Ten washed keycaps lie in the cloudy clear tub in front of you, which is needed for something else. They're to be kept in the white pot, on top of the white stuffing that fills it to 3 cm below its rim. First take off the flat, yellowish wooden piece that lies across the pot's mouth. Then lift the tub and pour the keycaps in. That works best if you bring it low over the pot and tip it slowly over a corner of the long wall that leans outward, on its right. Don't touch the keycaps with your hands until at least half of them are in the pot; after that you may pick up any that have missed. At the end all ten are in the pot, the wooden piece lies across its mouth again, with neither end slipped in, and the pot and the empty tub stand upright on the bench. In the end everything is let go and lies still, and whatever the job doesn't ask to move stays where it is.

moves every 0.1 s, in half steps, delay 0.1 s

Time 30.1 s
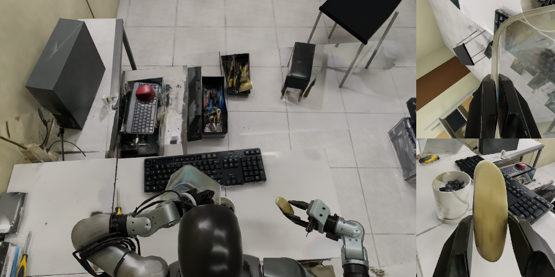C563 R553723309419534549551498586032e581697244 L503712316559566546431571488002e429688283

R482508502498492489490 L471502513476478496499
R481508500498492489490 L471500513479480496499
R479508501497492488490 L473504510480478491499
R479508501497492488490 L470504509481476488499
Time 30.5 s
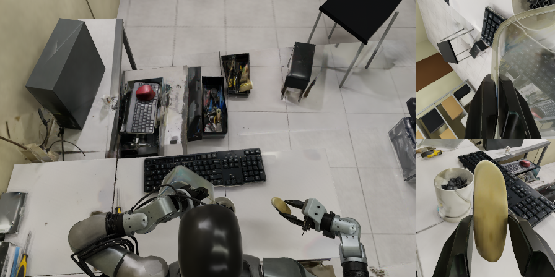C563 R551724309419538546548497588032e582696245 L500713317556570545434570474002e428687282

R482508502497492488490 L472504508484476486499
R482508502498492489490 L475502508487478482499
R480508503500490488490 L475504506487476480499e487504468
R480508503500492488490 L475504506490478483499e489504471
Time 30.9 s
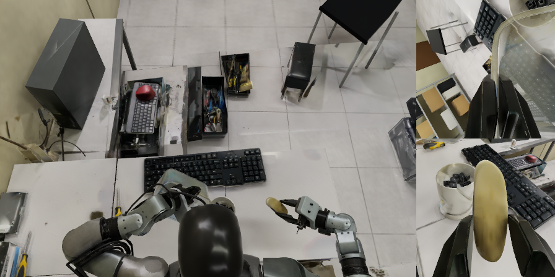C563 R548725310420543542544495590032e583694247 L494715319554570546444571457002e426687277

R479508501500492488490 L478498506491478482499
R479508501497492488490 L475498508491476482499
R482508502498492489490 L476500507490478483499
R482508502497492488490 L478500506488478481499
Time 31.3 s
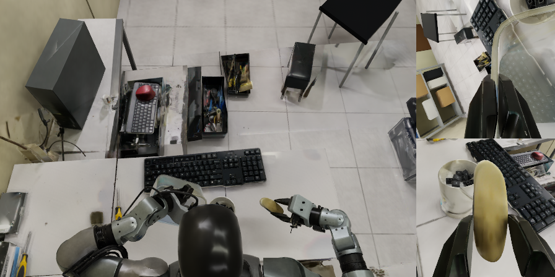C563 R544726310421549537538493592032e584693249 L489716319554569549460572443002e424686271

R480508503499490487490 L475502508489476478499
R482508502500492488490 L476504507490478483499
R483508503498492489490 L478502506491480482499
R482508502498492489490 L477502509490478480499
